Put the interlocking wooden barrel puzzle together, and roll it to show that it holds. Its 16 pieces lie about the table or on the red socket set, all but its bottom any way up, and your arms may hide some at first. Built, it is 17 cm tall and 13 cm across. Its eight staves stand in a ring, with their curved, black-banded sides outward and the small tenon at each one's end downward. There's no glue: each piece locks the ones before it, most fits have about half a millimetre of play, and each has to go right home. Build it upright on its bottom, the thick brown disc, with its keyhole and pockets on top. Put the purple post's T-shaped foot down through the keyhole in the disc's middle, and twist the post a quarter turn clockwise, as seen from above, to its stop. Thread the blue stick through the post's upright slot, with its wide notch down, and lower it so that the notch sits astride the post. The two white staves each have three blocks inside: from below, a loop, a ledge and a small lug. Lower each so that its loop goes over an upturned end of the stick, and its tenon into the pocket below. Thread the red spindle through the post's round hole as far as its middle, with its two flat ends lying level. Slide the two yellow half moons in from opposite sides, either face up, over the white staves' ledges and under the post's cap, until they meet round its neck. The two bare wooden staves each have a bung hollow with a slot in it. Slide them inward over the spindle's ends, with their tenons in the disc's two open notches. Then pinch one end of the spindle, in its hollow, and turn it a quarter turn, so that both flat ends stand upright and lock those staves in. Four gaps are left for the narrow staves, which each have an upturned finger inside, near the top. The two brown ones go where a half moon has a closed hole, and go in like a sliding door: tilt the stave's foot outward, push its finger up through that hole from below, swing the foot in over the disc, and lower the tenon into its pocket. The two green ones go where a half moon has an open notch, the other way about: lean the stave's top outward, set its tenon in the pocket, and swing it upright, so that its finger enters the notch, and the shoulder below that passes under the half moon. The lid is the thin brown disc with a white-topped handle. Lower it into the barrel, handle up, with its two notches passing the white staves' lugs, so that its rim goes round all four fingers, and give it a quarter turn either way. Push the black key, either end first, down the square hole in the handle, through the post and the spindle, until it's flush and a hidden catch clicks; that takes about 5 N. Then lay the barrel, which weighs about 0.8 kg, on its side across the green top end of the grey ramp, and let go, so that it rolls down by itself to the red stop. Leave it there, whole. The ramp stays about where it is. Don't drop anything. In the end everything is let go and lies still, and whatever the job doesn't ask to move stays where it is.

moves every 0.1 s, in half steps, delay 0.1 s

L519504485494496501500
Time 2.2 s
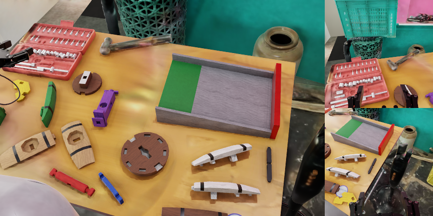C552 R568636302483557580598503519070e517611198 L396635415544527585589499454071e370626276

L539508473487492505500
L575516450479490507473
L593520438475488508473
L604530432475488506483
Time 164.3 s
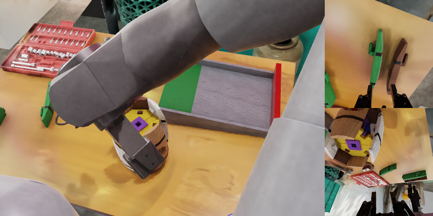C552 R453622346463578551437519425026e537519299 L360664385505599513400504504035e333569308

R487492476519434483500e526502486 L469502497511520504500
R490492484515452486500e529514492 L487500499507510503500
R489494488509468494500 L493500497
R492496492503484497500
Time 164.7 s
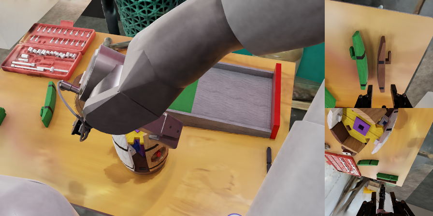C552 R450621342452577542472532410026e540519296 L356664385504598517401502513035e330568304

hold
R501494504
R499494504
R499496504
R498496502e506506501
R498496502
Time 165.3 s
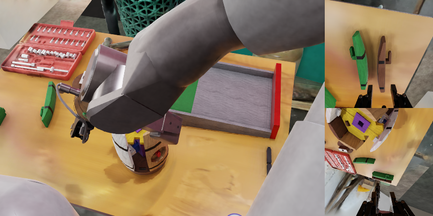C552 R450621342453577542473533409026e541519296 L356664385504598517401502513035e330568304

R498496502
hold
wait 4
L501526504
L504552507
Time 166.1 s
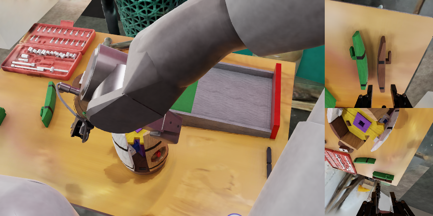C552 R450621342452577542473533409026e541519296 L355666386504598518401502513035e330568305

L503548503
L502530502
L500520502
L502520502
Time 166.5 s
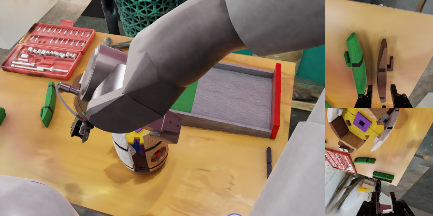C552 R450621342452577542473533410026e541519296 L356672386504598518401502513035e332571307

L500520502
L500518502
L500516502
L500514502
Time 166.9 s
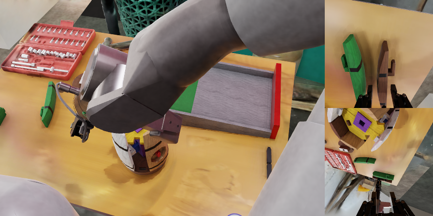C552 R450621342452577542473533410026e541519296 L356676387504598517401502513035e333572308

L500508500498502500465
L500504498498500500465e504492507
L502500500500500500479
L500500500500502500482
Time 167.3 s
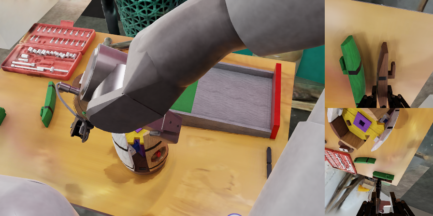C552 R450621342452577542473533410026e541519296 L356677387504598517401502513019e334572309

L500500500500500500482
L502500500500500500482
hold
hold
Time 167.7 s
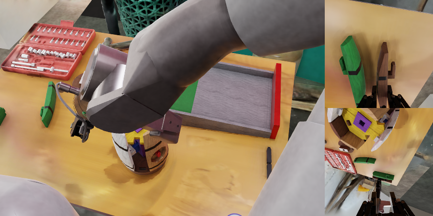C552 R450621342452577542473533410026e541519297 L356677387504598517401502513019e334571310

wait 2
R474508492 L500490500
R449516483 L500478500
R461514480 L498460502
R488508490e505520511 L501450504
Re513520505 L524438497496488493490
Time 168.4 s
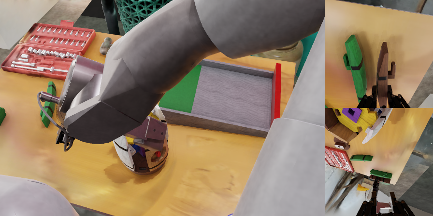C552 R444623340452577543473533410026e537521300 L356672386504599516401502514019e333570308

L544432484489480486490
L581446470480466474490
L611462457474450465490
L625468445469446462490
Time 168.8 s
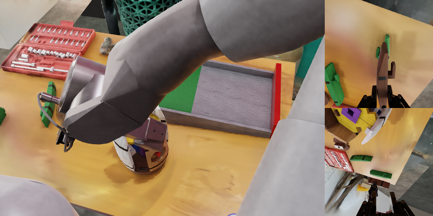C552 R444623340452577542473533410026e538523301 L368662381516598507402516492019e331567307

L630468440467444460490
Re509512502 L624470440467444462490
Re511514502 L620474440469448462490
L618476439469450462490
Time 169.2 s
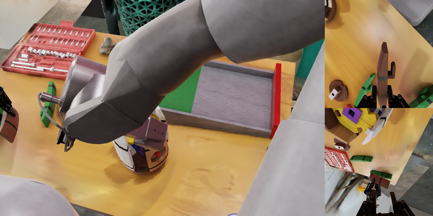C552 R444623340453577542473533410026e539524301 L396655370544590497423536447019e330566305

L619476437467448462490
L606478444470454468490
L595482446473462471490
L569486460481472478490
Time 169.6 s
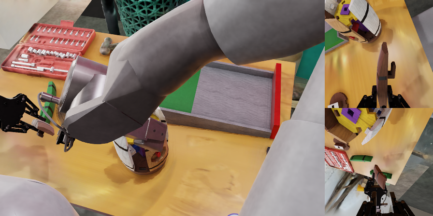C552 R444623340452577542473533410026e539525301 L422648358569572501464536414019e328567300

L548492469487482487490
L523496485494490493490
L508500492
hold
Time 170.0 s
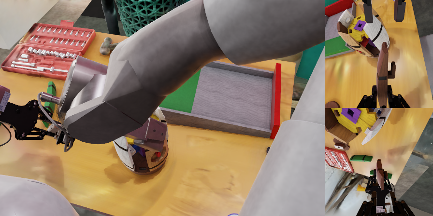C552 R444623340452577542473533410026e539525301 L428647354573568503473534410019e327567299

hold
hold
R489524513502500502500
R475548524
R477552515
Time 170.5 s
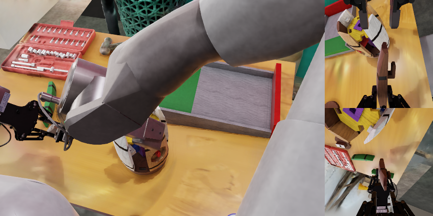C552 R442625342452576544472534410026e538527303 L428648354573568503473533410019e327568299

R480538513e483538524
R486526509e493532516
R487520505
R490514502
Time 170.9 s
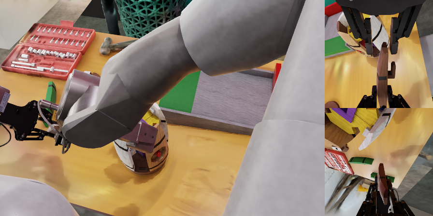C552 R439632345452576543472534410026e534533308 L428648354573568503473533410019e327568299

R495508503
R496504501500498500474
R498502498500498500474
R500502498500500500486
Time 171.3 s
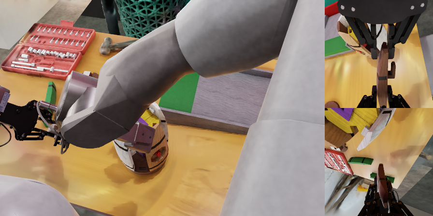C552 R438633346452576543473534410013e533535309 L428647354574568503473534410019e327568299

R500502500500500500490
R502502498500500500490
R502502498500500500490
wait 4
L500500500498500500515
L500500500500500500515
L500498502500500500512
